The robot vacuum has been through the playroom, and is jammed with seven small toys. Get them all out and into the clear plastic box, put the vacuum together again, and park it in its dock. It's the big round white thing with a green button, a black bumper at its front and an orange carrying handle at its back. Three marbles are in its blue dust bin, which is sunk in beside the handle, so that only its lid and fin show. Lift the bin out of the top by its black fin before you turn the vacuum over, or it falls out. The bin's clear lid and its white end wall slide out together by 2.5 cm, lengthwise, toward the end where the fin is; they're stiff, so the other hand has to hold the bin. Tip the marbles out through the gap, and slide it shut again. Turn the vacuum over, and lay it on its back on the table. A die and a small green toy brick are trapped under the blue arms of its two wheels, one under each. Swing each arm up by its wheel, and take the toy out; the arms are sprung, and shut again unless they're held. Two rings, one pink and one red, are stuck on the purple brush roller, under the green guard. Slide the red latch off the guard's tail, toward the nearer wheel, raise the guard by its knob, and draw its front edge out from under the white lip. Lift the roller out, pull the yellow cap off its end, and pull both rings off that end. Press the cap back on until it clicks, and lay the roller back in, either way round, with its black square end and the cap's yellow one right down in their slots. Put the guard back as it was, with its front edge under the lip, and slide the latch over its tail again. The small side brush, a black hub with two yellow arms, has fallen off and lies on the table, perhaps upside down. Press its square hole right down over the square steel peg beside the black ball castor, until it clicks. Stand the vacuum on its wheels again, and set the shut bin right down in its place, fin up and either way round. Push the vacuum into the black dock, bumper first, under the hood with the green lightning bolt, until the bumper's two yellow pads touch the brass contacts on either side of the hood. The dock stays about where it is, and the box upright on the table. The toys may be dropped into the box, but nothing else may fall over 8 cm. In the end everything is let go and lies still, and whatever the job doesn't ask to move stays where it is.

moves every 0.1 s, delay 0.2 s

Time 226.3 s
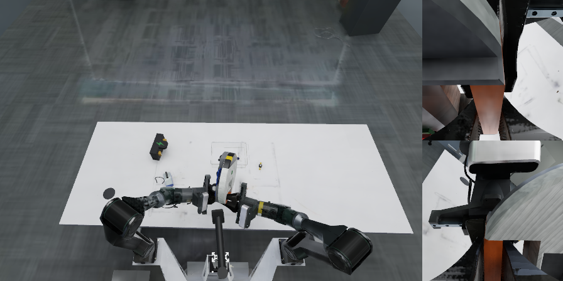C558 R503713317406515531513432572013 L508720324595529510487568428013

hold
R500500500500500501518
R500500500500500501518
R500500500500500501514
R502507500497502498500 L501495500
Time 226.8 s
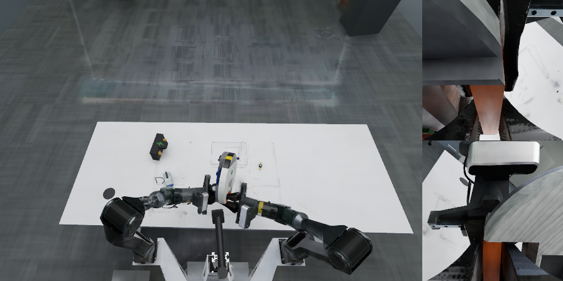C558 R502711317405511530514430570029 L507722324595529510488565425013

R502508500496502498500 L501495500503502500490
R502508501497501498500 L501495500503502500490
R515507497497501497500 L501496499503502500490
R528505492498501497500 L501496499
R537502488498500497500 L501495499
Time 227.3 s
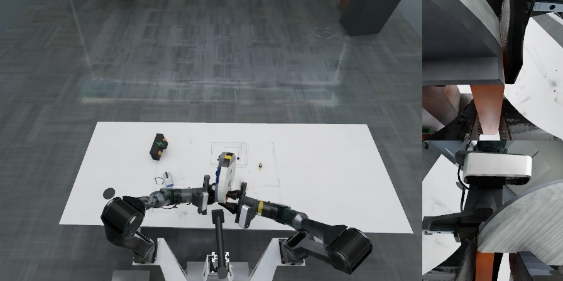C558 R503711317406511531515431571030 L507722324595530511488565425013

R539501485 L501496499
R525502487 L500497500
R511506487498497498500 L500497501
R508508505500503496500 L500496502
R512507524502511494500 L501497502
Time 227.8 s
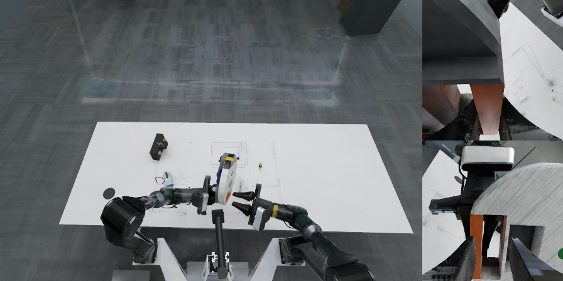C558 R515709314406512532515431570031 L507722323595530508485567427013

R513507531503514493500 L501498502
R516507538504516492500 L501506504503499504490
R518506542505518492500 L501514506507500508490
R517505538505516493500 L501517506508500510490
R519507539504517492500 L501520505510501512490
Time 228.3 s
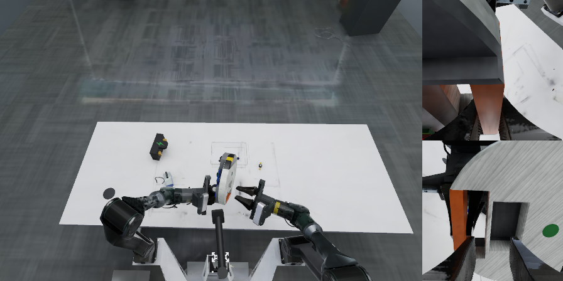C558 R520709325413514548523426563031 L507723324594533510484569429013

R522509540502518491500 L500523505510502514490
R521510536501516491500 L500521505509502513490
R524511536500517491500 L499522505509502514490
R527512536500517490500 L499524504509503515490
R526511533499516491500 L499523503508503514490
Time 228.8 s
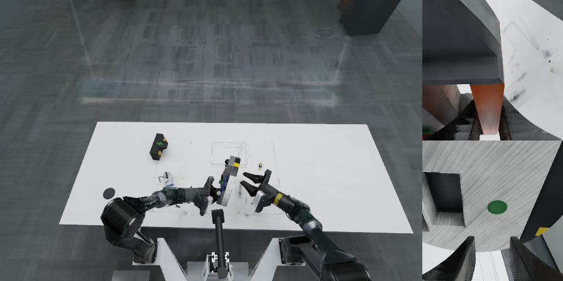C558 R528709339427518566529420553031 L507729326588545514471575441013

R528513532498517490500 L498523503508503514490
R531515532497517489500 L496524504509503515490
R528515527497515490500 L497521503508503513490
R530516525495516490500 L495521504509504514490
R533519525493517489500 L495521505509504515490
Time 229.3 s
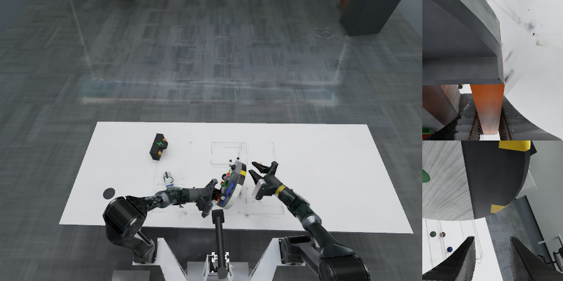C558 R539712352446525580532418547031 L506736328580558518455577454013

R530517521494514490500 L495518505507503513490
R531520519492514489500 L494519505508503515490
R535522518490515489500 L492520505509504516490
R529520514491513490500 L494518504507503514490
R532524511488514490500 L492518505508504515490
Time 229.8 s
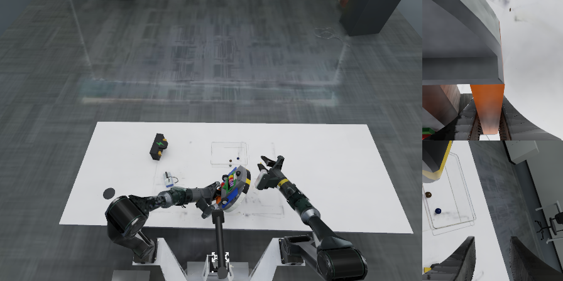C558 R551717360466536587532418547031 L504742330570568523440573468013

R534527509485514490500 L490519506509504517490
R526522506488510492500 L492515505507503514490
R526525502485510492500 L490515505508503515490
R528529499482511492500 L489515506509504517490
R529534494478512491500 L487516508511505520490
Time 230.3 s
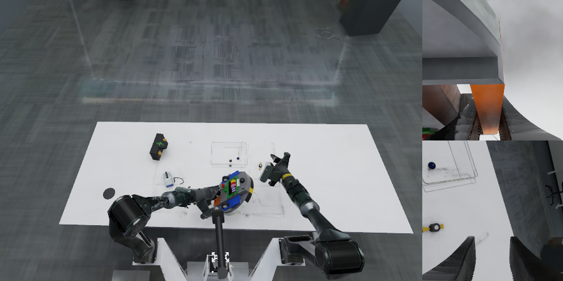C558 R562723364485551585533422553031 L501746332559576528426565482013

R527536490477513492500 L485516509511505521490
R521534486476509494500 L483514510511505522490
R512525487481505498500 L486510508507501515490
R506525484479501500500 L486508509507502516490
R500526480476500503500 L485507510508502518490
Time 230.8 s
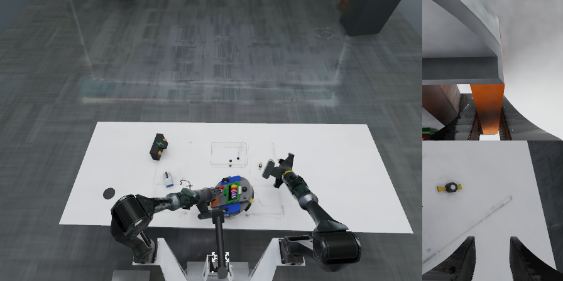C558 R571733362501572569537435567031 L497751334545582536412547501013

R497529475473499504500 L482508511509503522490
R489526471472496506500 L480507510509503524490
R484523469472495508500 L479507509509503523490
R477517470474493511500 L479504508510504523490
R474512470476491513500 L479503509510504523490
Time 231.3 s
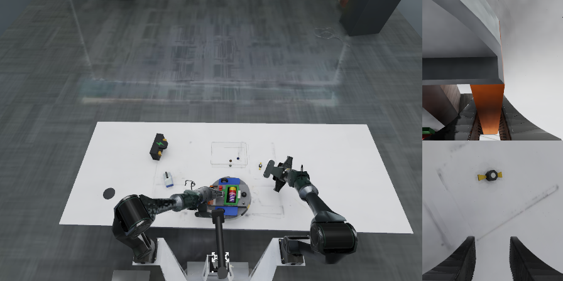C558 R569741355493589545542462582031 L493751338528585545404524515013

R470506471478489515500 L481509508509503520490
R467502472480488516500 L484517507507501516490
R464496475482487518500 L488521505505499510490
R463492476483486519500 L491522504503498505490
R463487477485485521500 L491519503502497503490
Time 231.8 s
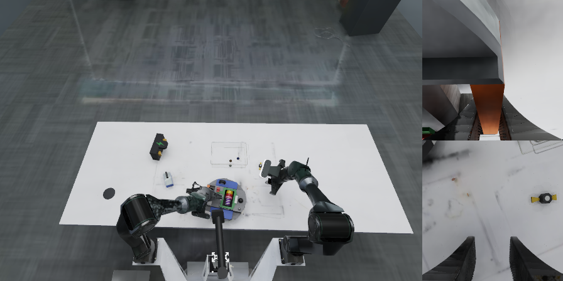C558 R557742347470593521537492592030 L489755340515585551403502524013

R463484478486485521500 L491518501501497503490
R474489482490489515500 L490513501501496503490
R485495486494493508500 L490509502501496503490
R495500489496495503500 L490506502502496503490
R498502491496496501500 L489505502502496503490
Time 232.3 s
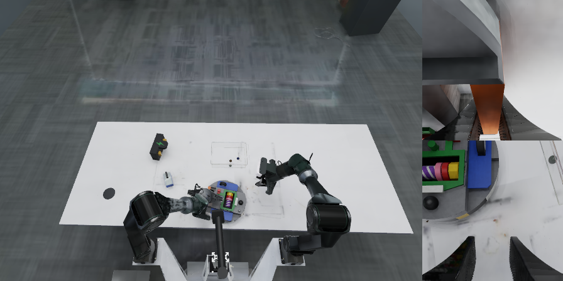C558 R545736343448585505525510596030 L490759340516585551403503525013

R498502491496496501500 L489505502502496503518
R498502491496497501500 L489505501502497504518
R499501492497497501500 L489505501501497504514
R500501495 L490505500501499505500
R500501497 L491506499500500504500
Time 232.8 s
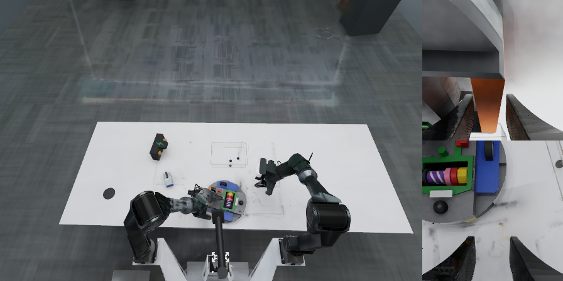C558 R544737342446584502523512597030 L490759340515584553402504522030

L493506499500500503500
L496504499
L496488493500499501500
L495474487500497500500
L494465482500496499500
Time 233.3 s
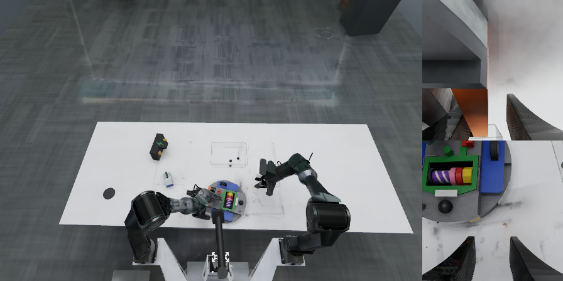C558 R544737341446584501521513597030 L488760340512584553402501522030

L496468494499488496500
L498474505498482494500
L501480514498478492500
L504481518499476490500
L504483518498476489500
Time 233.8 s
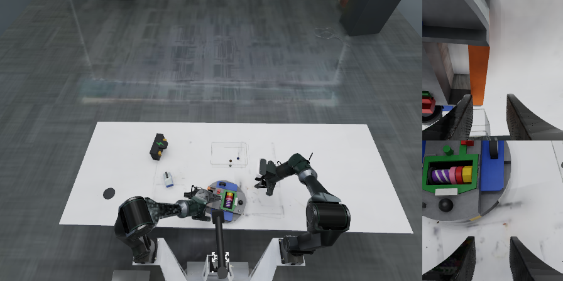C558 R544737341446584501521513597030 L486750338506584554400503506030

L504486518497475489500
L504490516496475490500
L504491514495475490500
L504492513495475490500
L505492512494475490500
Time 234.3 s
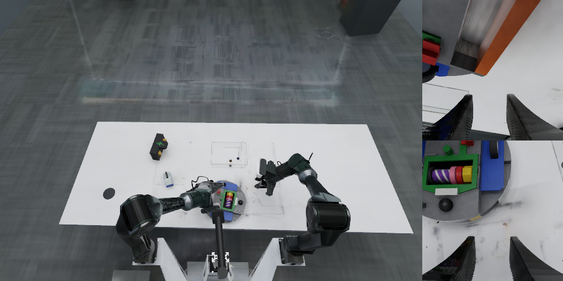C558 R544737341446584500521513597030 L487745344498586551404513475030

L506494510494475490500
L507494509493476490500
L509495508492476489500
L510495507492476489500
L512495506491476489500
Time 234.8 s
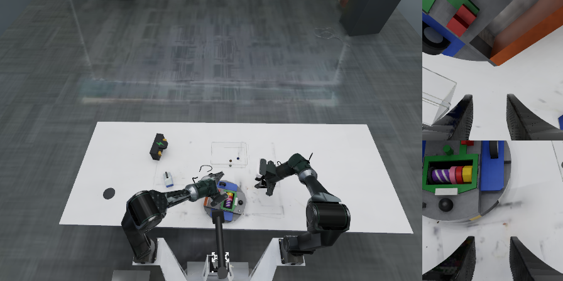C558 R544737341446584500521513597030 L489744347492590542419518445030

L513496505491477489500
L514496505490477489500
L515496504489478489500
L518496503489478489500
L519495503488479488500
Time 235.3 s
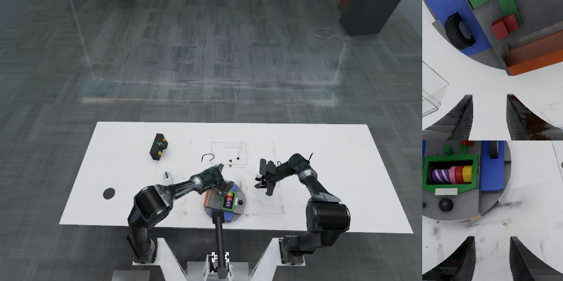C558 R544737341446584500521513597030 L493744349491596526441516421030

L520495503488480488500
L519495503489482489500
L517495503491485491500
L516495503493488492500
L515494503494490492500
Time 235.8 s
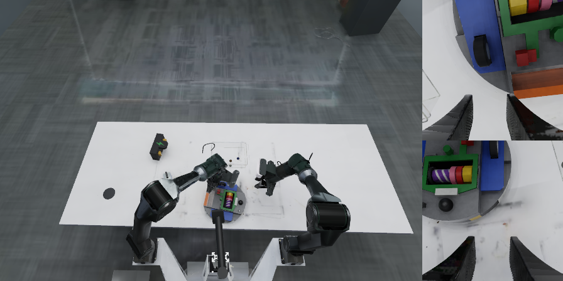C558 R544737341446584500521513597030 L499744349496600509464507407030

L514494503495491492500
L514494504495491493500
L513495504495491493500
L510495504497493495500
L507495504499495496500
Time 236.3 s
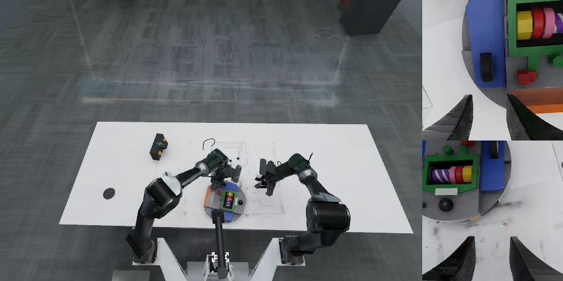C558 R544737341446584500521513597030 L503744348501600500474500403030

L505494505500497496500
L505494505501498496500
L505494505501498496500
L504494505501498497500
L504494505501499497500
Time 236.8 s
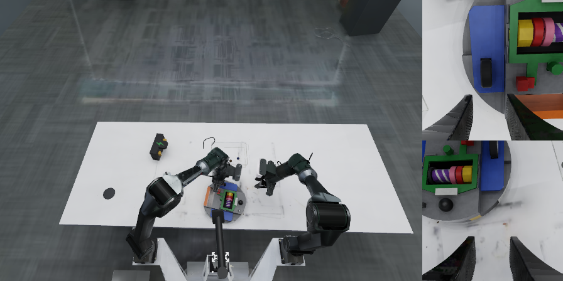C558 R544737341446584500521513597030 L504744348502600498477498403030

L503495504
L502497502
L501499501
hold
hold
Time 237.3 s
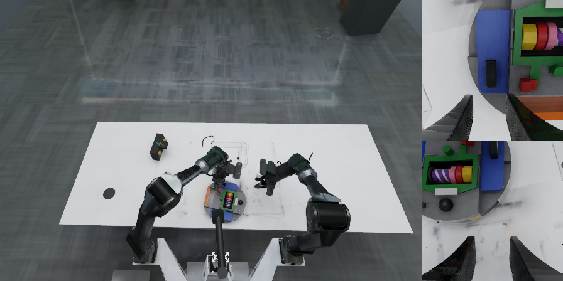C558 R544737341446584500521513597030 L505743349504600498478499402030

L505508498
L511518497
L510525497
L508531497500501500500
L505527496
L502522495
L501515495
L501510495
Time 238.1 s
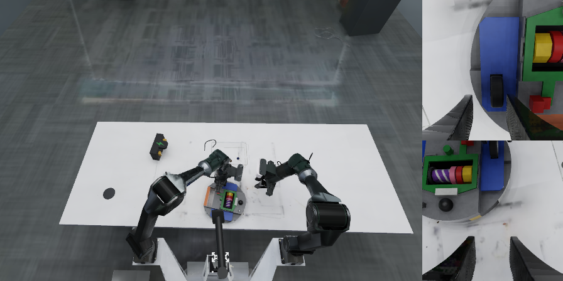C558 R544737341446584500521513597030 L507750350506600499478500402030

L501508495
L501507494
L501507494
L500507494
L500506495
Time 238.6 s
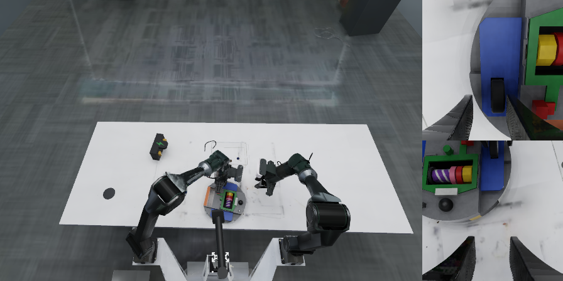C558 R544737341446584500521513597030 L507751349506600499478500402030

L500504498
L500501499500500500470
L500500500500500500470
L500499500500500500485
L500499501500500500489
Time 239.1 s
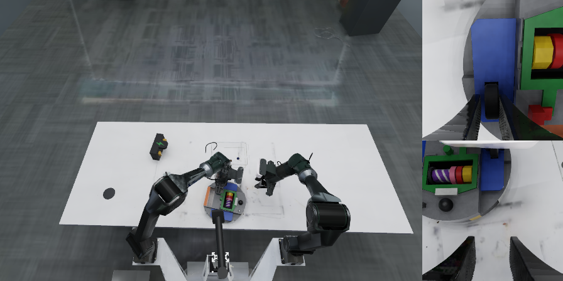C558 R544737341446584500521513597030 L507753348505600498477499403012

L500499501500500500489
L500499501500500500489
L497495501500500497490
L494490503499499494490
L493489502498500488490
L493488502497500484490
L493489503497500481490
L494491503497500481490
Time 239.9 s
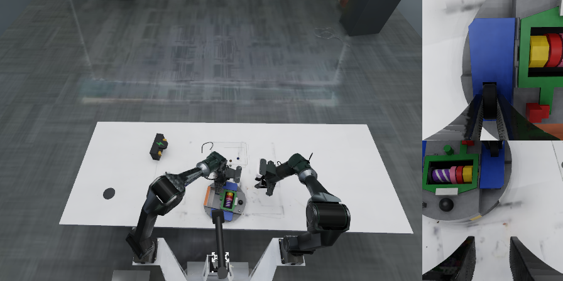C558 R544737341446584500521513597030 L506752348515599496477499403012

L494492503497500481490
L493493503497499481490
R487506503 L494493503497499482490
R475511507 L494494503498499484490
R468513509 L494495502498499487490
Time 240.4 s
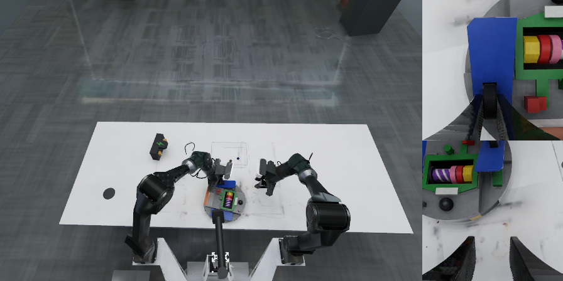C558 R544737341446584500521513597030 L505750349540591490477499403012

R474509509 L495495502499499491490
R477507508502502501500 L495495502499500492490
R479506507502502501500 L495495502499500493490
R480506506 L495495501499500494490
R482505504 L496496501499500495490
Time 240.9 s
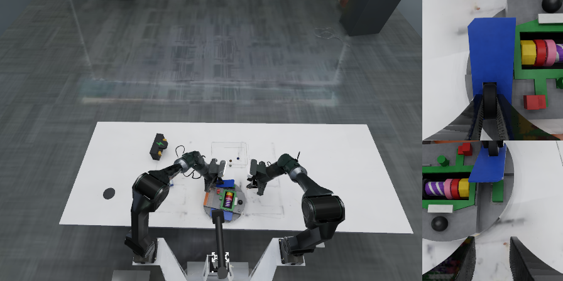C558 R535742343447585499521514597030 L504749349552585488477500403012

R485504504 L496496501499500495490
R487503504 L496496501499500496490
R488502504 L497497501499500496490
R488502504 L497497501499500496490
R488502504 L497497500499500496490
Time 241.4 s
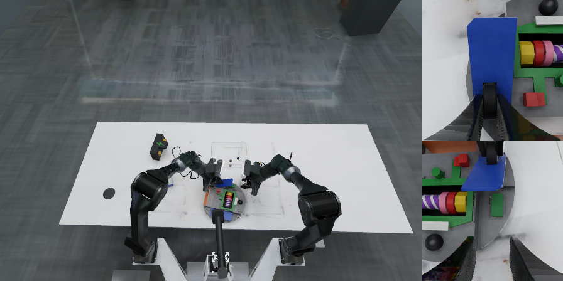C558 R530744344447585499521514597030 L503749349556582487478500403012

R490501504 L497497500499500497490
R493500504 L498497500
R495499504 L498497500
R496498504 L498497500
R496498503 L498497500
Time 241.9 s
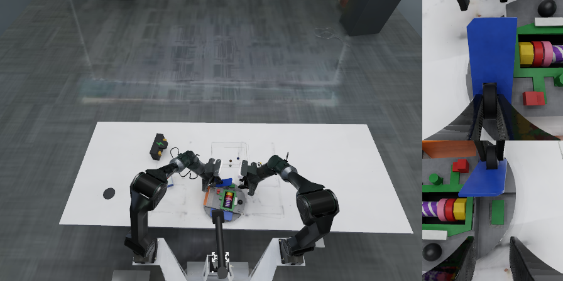C558 R527746344447585500521514597030 L503749349558580486478500402012

R496498503 L499498500
R497499503
R498499502
hold
hold
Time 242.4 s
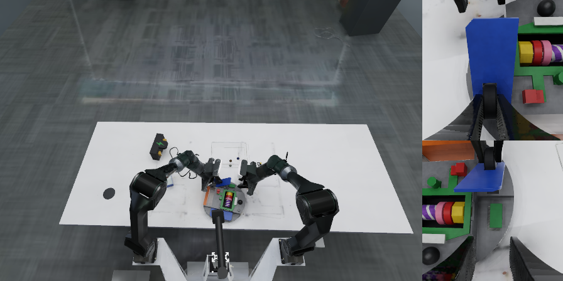C558 R526745345446584501522513597030 L502749349559580486477500403012

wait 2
R494507501499501499495
R488515503498502499495
R483521504497502500500
R482523504497502500500
R484523502
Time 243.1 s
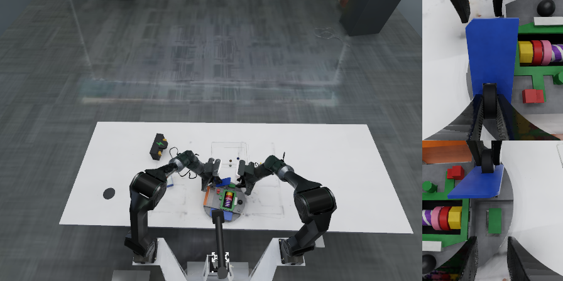C558 R523749346447585500523515596026 L502749349559580486477500403012

R485522501
R488518500
R491515499
R495510499
R499505498
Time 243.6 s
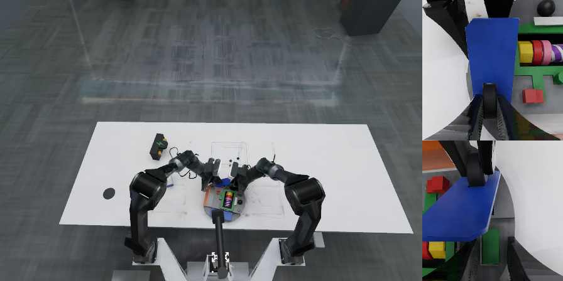C558 R517757347447585500525516595026 L502749349559580486477500403012

R501505497
R501505497
R501505497
R502506497
R502505497
R501505497
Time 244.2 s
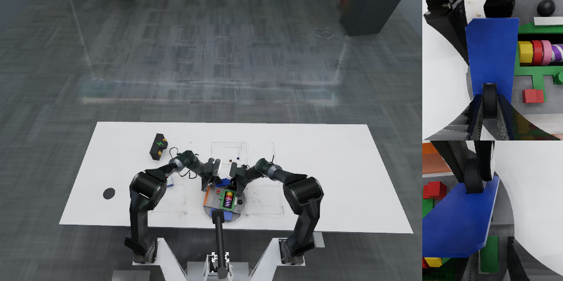C558 R516757347446584500525516596026 L502749349559580486477500403012

R501505497499499499475
R501504497499499499475
R502504498499500499486
R502503498499500499486
R502503498499500499486
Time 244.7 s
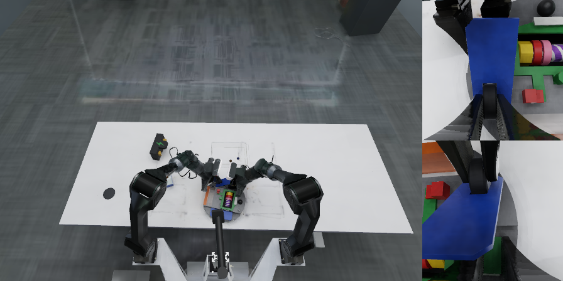C558 R516757347446584500524516596015 L502749349559580486478500403012

R506494499
R509484499
R511477500
R513470501
R508471503
R504477504502501502490
R500482504502501503490
R499484504502500503490
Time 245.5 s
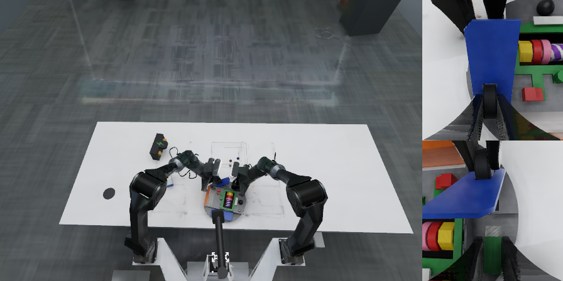C558 R520754345449586497524518595015 L502748349559579486477500403012

R499485504502500503490
R499485504502500503490
R499488504
R499492503
R499495502
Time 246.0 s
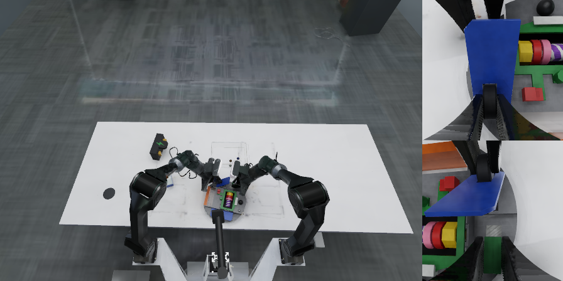C558 R520751346447585498524517596015 L502748349559579486477500403012

R499498501
hold
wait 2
R510490504500502501490
R520479508500504502490
R522477508500504502490
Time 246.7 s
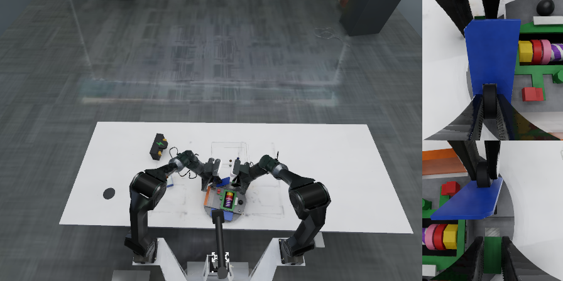C558 R520749347446584499524517596015 L502748349559579486477500403012

R509483518498506503490
R496490528496509504490
R489493537495511505490
R491498527494510504490
R490502528493510505490 L501500501501500505490
